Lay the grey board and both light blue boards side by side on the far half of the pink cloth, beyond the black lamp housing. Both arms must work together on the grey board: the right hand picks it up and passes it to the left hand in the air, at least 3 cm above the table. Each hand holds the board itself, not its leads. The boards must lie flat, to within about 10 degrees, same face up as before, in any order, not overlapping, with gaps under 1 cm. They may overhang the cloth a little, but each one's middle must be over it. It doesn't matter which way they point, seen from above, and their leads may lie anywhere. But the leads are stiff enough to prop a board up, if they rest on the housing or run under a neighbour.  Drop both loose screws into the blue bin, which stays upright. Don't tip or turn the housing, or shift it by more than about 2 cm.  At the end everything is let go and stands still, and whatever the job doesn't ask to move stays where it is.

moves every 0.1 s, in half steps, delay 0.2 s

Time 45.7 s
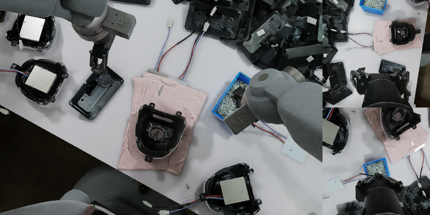C577 R556717299497598519434483573002e578571243 L473697330507600503462505408100e421546304

R500510504e512520500
R500510504e514520497
R501510506
R502508503
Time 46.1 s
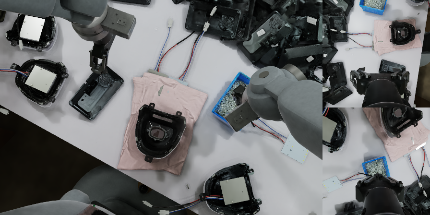C577 R557719301497598519434483573002e579574244 L473697330507600503462505408100e421546304

R502508503
R502510503
R499508503e509514500
R498504501e508512498
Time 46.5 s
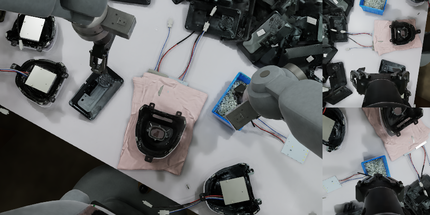C577 R557720302497598520435483574002e580576243 L473697330507600503462505408100e421546304

hold
hold
hold
hold
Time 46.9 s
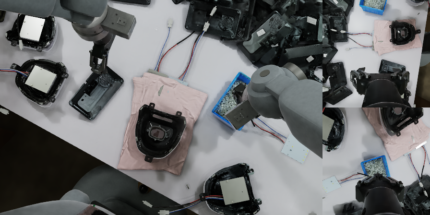C577 R557720302497598520434483573002e581577243 L473697330507600503462505408100e421546304

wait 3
R500500500498500501514
R500500500498500501514
R500498500500500500511
hold
R510468494
R524436489
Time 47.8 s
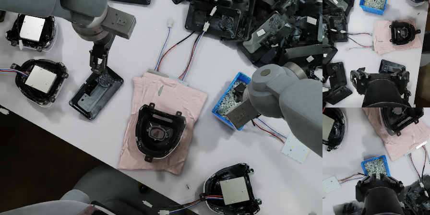C577 R557720302496598519434483574014e582577243 L473697330507600503462505408100e421546304

R545438482498496501540e528468440
R555458471494492501540e533486440
R560470468492494502540
R540478485498498501539
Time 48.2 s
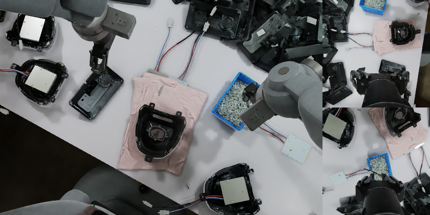C577 R563711298495598517432485572035e585572235 L473697330507600503462505408100e421546304

R545488482497496502527
R554492470490490503514
R568490471492492502500
R568492471492490502500e523514464
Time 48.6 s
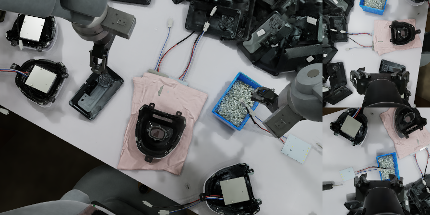C577 R572708293492599511429487569082e589571228 L473697330507600503462505408100e421546304

R566494467489488504500e525520467
R551498476490492503500
R549504477492490502500
R555512467487486505500
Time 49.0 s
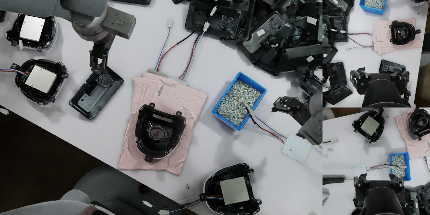C577 R585706286489599503423490563083e592573222 L473697330507600503462505408100e421546304

R556522464485486506500
R549528468486486503500
R534534471486486503500
R546526467481480499500e253480751
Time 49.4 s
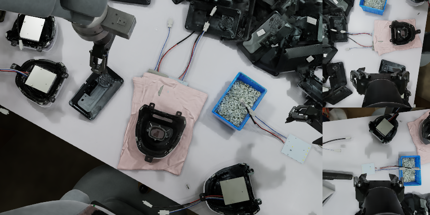C577 R594710281485599494417491555083e590576226 L473697330507600503462505408100e421546304

R550524470480480497500e307530691
R548526471480480497500e378554621
R536526482486486496500e451548555
R517528486493496499500
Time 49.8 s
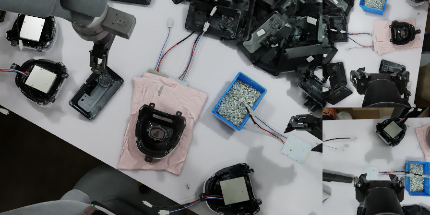C577 R598717276483597484412492547083e565572255 L473697330507600503462505408100e421546304

R504526491
R502526492
R500524491
R501522493e541504475
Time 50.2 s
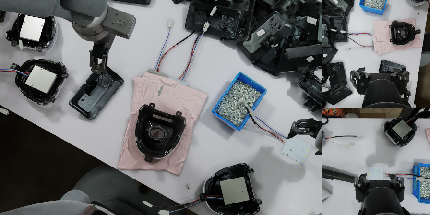C577 R601722274484597479410495543083e561579262 L473697330507600503462505408100e421546304

R501518493e550502467
R496516500
R498514501
R500514496e535506476
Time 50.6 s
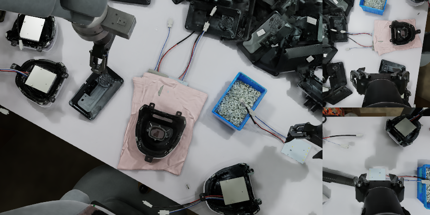C577 R601727272484596479410495544083e567581258 L473697330507600503462505408100e421546304

R500508496e541500468
R494506501
R498508501
R501506497e519504485
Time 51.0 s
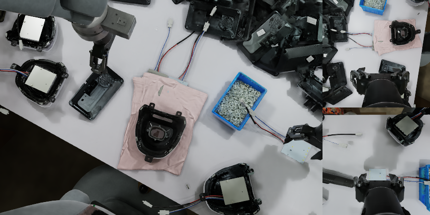C577 R601729272484596479410495544083e572583255 L473697330507600503462505408100e421546304

R501506497e523504480
R497508499
R499506498
Re512502489
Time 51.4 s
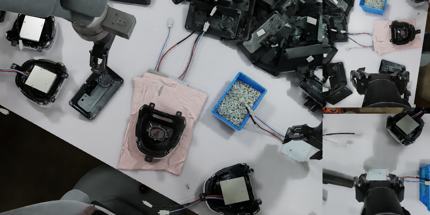C577 R601730272484596479410495544083e574583254 L473697330507600503462505408100e421546304

Re512498489
hold
hold
hold
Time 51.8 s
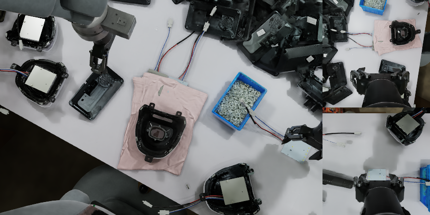C577 R600731272484596479410495544083e575584253 L473697330507600503462505408100e421546304

R502506495
R501512490
R501514493e527510478
R500514496e530512476
R494510501
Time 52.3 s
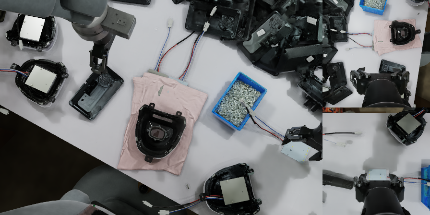C577 R601732271485596479410495544083e576585253 L473697330507600503462505408100e421546304

R497508502
R498502501500500500489
R498498501500500500489
R499496503500500500460e504496495
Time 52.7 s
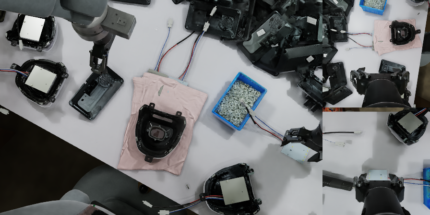C577 R601734270484596479410495544082e579586250 L473697330507600503462505408100e421546304

R500498500500500500460
R500500500500500500460e508500493
R500500500500500500460e509500491
R489468497500500500460e501468486
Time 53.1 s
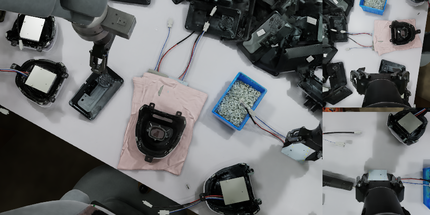C577 R601734271484596479410495544069e578585250 L473697330507600503462505408100e421546304

R478438494e492436482
R475414496502506499490e473416485
R470410492502512499490e451412498
R466410492499522498490
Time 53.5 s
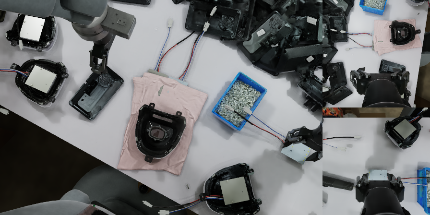C577 R598726270484596479411495545069e575578250 L473697330507600503462505408100e421546304

R463412496499532498490
R460418502496536497490
R452424509496538500490
R425434533500538509490e587472389
